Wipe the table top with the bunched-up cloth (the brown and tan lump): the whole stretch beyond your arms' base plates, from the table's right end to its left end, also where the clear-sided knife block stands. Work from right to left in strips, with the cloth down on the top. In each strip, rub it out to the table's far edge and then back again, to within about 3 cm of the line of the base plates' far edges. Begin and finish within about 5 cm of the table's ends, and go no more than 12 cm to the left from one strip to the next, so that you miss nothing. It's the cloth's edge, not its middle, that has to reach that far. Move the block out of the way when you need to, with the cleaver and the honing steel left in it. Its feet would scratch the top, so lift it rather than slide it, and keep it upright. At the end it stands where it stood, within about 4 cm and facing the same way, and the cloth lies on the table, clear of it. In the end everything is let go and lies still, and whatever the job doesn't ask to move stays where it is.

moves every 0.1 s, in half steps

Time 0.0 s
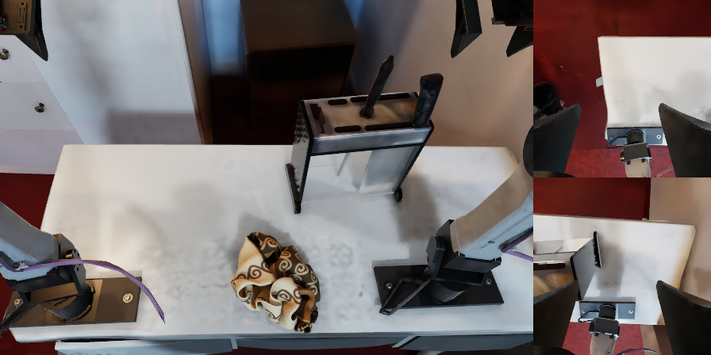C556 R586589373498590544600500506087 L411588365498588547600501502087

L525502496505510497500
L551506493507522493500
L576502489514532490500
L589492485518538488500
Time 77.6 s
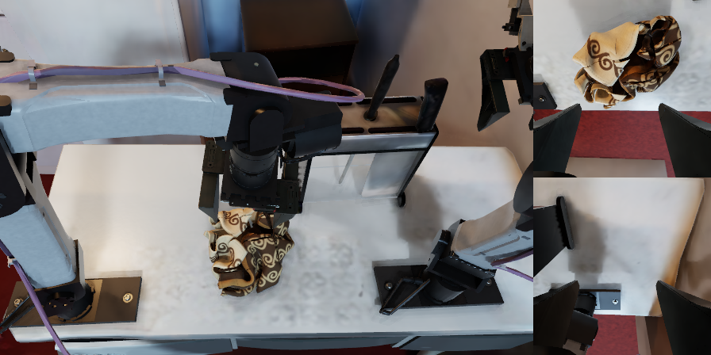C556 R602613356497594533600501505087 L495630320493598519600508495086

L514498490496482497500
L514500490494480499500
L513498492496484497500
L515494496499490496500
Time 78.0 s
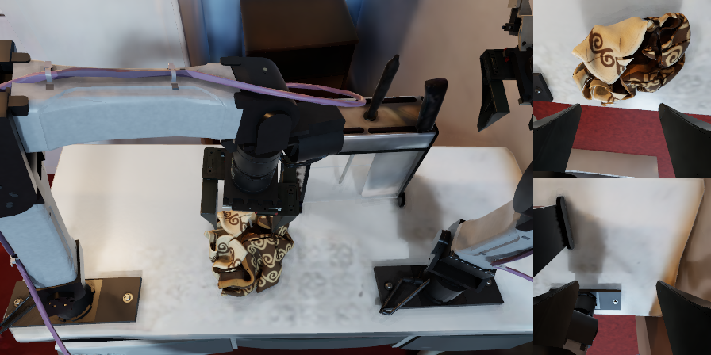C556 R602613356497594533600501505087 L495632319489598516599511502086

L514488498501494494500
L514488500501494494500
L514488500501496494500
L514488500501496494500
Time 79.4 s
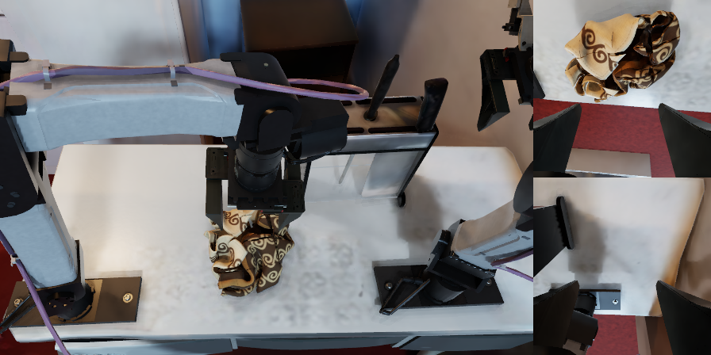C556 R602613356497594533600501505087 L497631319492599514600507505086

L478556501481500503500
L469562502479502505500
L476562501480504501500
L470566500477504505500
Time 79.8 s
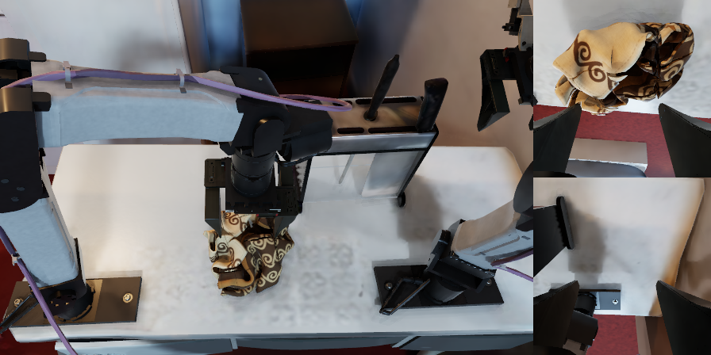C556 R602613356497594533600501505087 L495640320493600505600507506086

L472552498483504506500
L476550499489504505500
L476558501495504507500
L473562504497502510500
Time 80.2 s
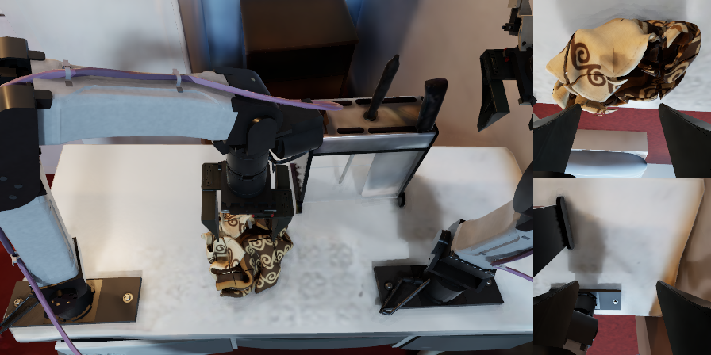C556 R602613356497594533600501505087 L495641319496600499600504504087

L473562504498502512500
L473564504498502514500
L473566506498502516500
L473568506498500516500
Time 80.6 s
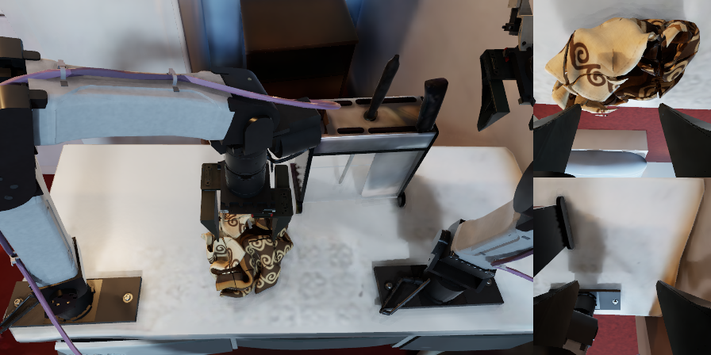C556 R602613356497594533600501505087 L495640318498600499600502504087

L473570506498500516500
L473568506500500516500
L473562506500500516500
L475556506500500516500
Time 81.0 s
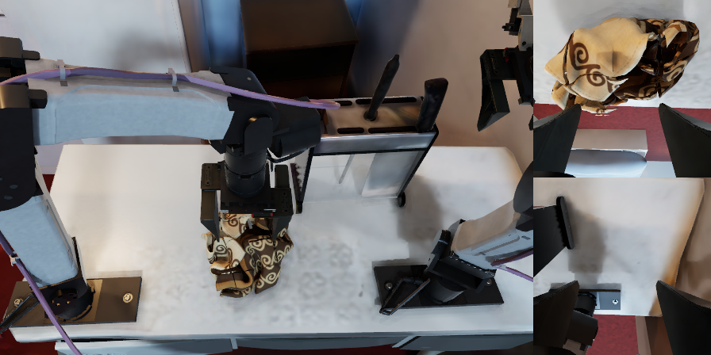C556 R602613356497594533600501505087 L495640318498600498600502504087

L473554506500500516460
L473550506500500516460
L475552506500500516460
L479550507500500514460
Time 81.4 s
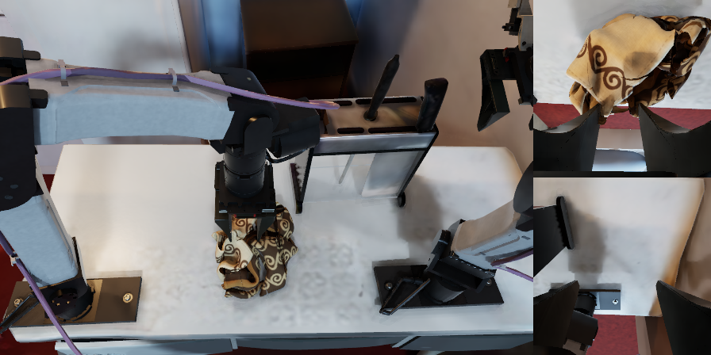C556 R602613356497594533600501505087 L494641318497600498600503504038

L479550507500500514460
L479550507500500514466
L479550507500500514467
L477550507500500514467
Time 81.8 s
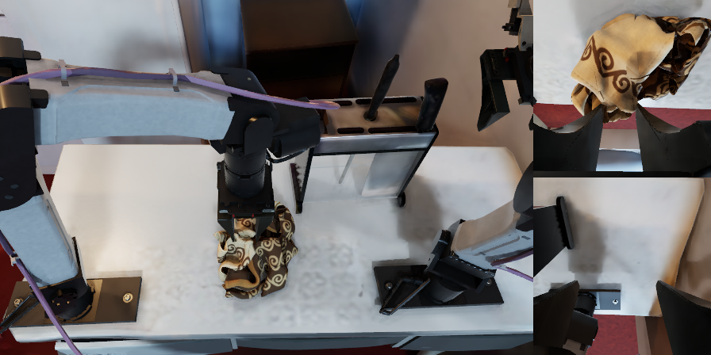C556 R602613356497594533600501505087 L495641318497600498600503504035

L477546507500500514490
L477544507500500514490
L477544507500500514490
L477544507500500514490
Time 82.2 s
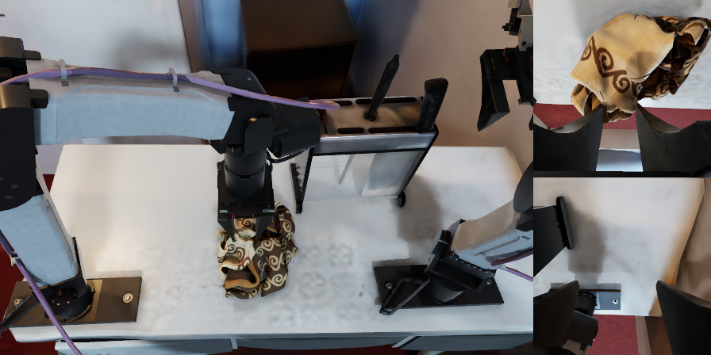C556 R602613356497594533600501505087 L495641318497600498600503504035

L477544507500500514490
L477542507500500514490
L500500500500500500490
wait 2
L497504504
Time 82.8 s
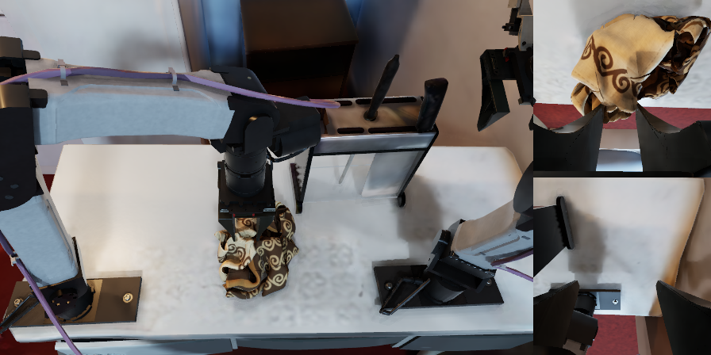C556 R602613356497594533600501505087 L495640318498600498600502504034

L497504504
L498504502
L498504502
L498504502
L498504500
L498504500
L498504500
L498504500
L498504500
L498504502
L498504502
L498504500
L496504499
L496504499
L496504499
L496504499
L496502499
L496502499
L496502499
L496502499
hold
L468502510
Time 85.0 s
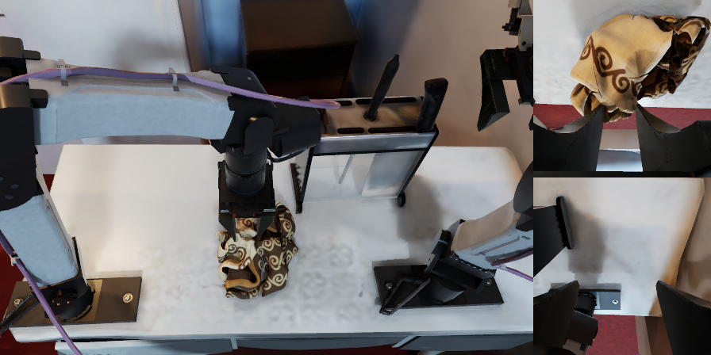C556 R602613356497594533600501505087 L495640319498600498600502504034

L441502520501500504490
L420498525501502506490
L413500544505504511490
L413498556506506511490
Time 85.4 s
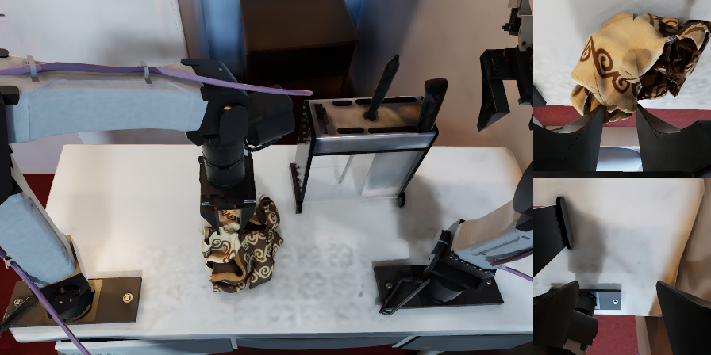C556 R602613356497594533600501505087 L487640322500600496600500507034

L417496559506508511490
L437496572509510509490
L460492583511510506490
L479490590512510504470
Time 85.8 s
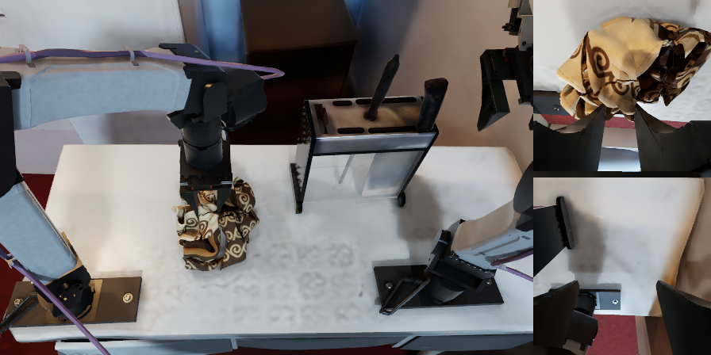C556 R602613356497594533600501505087 L478642332495600496600506508031

L492486600512510502470
L495482606514510500470
L495482606514508500490
L493484606514508500490
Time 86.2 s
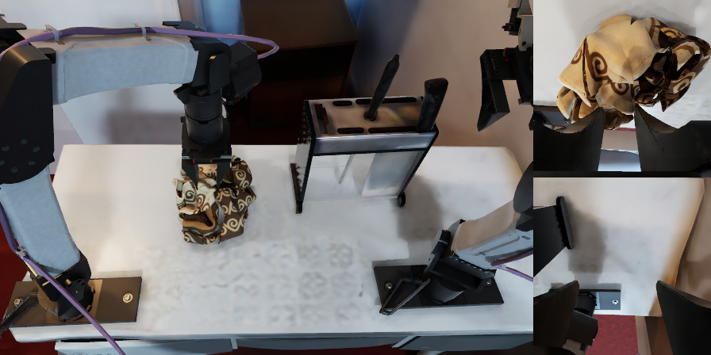C556 R602613356497594533600501505087 L477642346494600497600506507031

L495486606514508500490
L493486604514508500490
L493488606514506500490
L491488606512506502490
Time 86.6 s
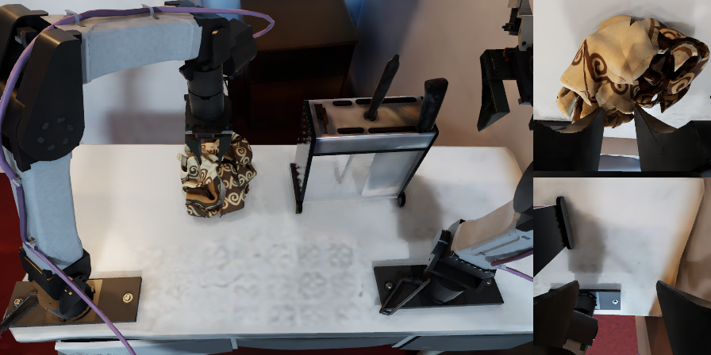C556 R602613356497594533600501505087 L477642360495600500600505506031

L491488604512506502490
L489488604512506502490
L489488605512506502490
L489488602512504502490
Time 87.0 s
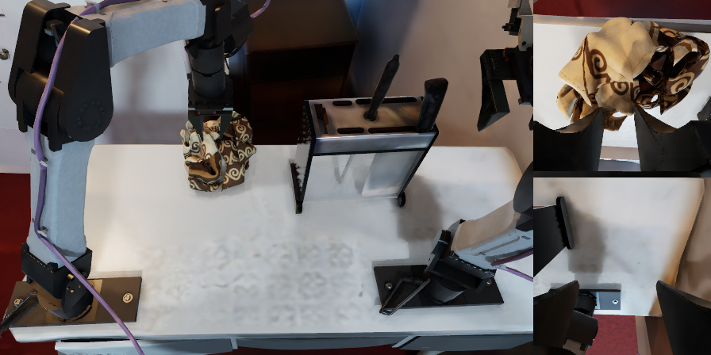C556 R602613356497594533600501505087 L477642374495600502600505506031

L492488541510504501490
L494488483508504501490
L495488449504504503490
L494486426
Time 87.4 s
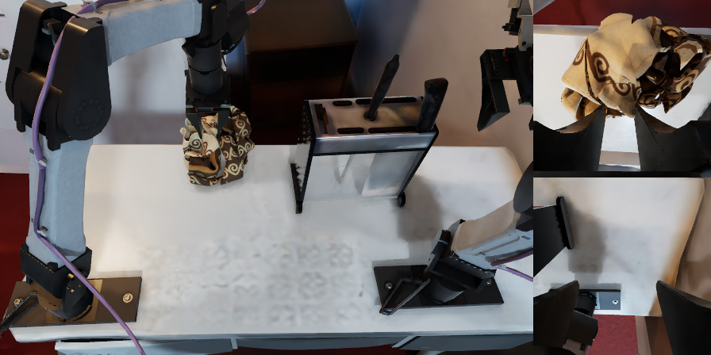C556 R602613356497594533600501505087 L475643374495600504600505505031

L503486411
L507484410498502500490
L509484410
L511484413497498493472
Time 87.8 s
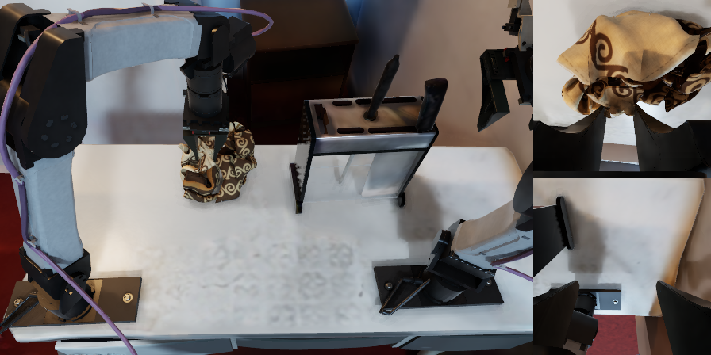C556 R602613356497594533600501505087 L475643360491600503600509503029

L513482413497498493472
L515482411497496493472
L517482408497496492490
L517484411497496490490
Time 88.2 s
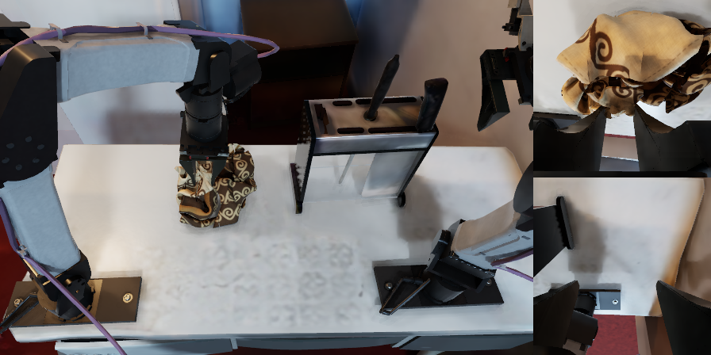C556 R602613356497594533600501505087 L475643346490599502599510503029

L515482409497496490490
L515484407495496489490
L515484409494496489490
L496482415494494489490
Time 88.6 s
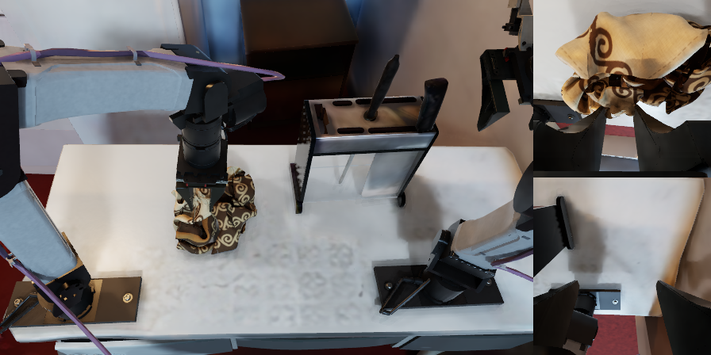C556 R602613356497594533600501505087 L475643332490599501599510502029

L475486420494494489490
L468486431495496489490
L452486455497496492490
L439486475497498492490
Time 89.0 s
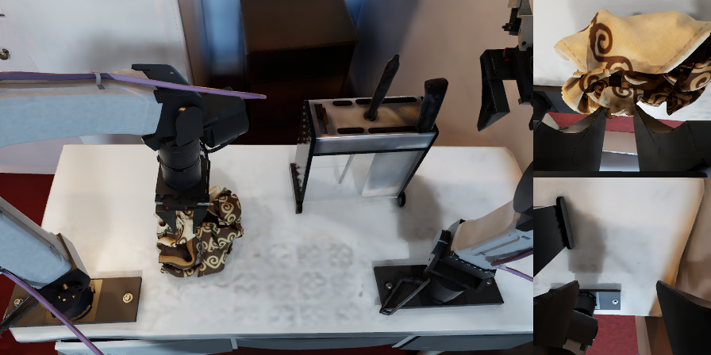C556 R602613356497594533600501505087 L468643323491600499600509504029

L431486486499500492490
L435486519499504492490
L439488544501506494490
L450490551501510494490
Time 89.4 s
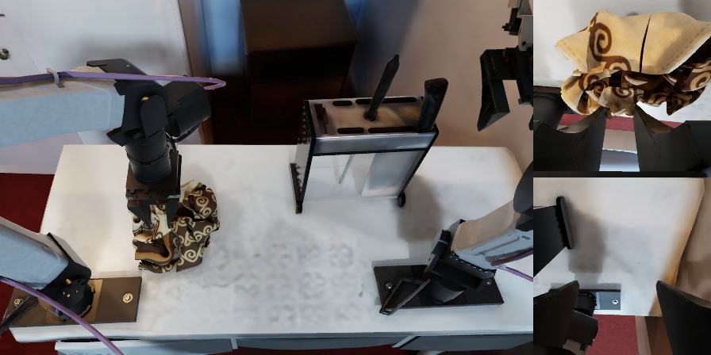C556 R602613356497594533600501505087 L457643326493600497599507510029

L467494560503512496490
L483496572503514496490
L494494586505512497490
L496492600508510497490
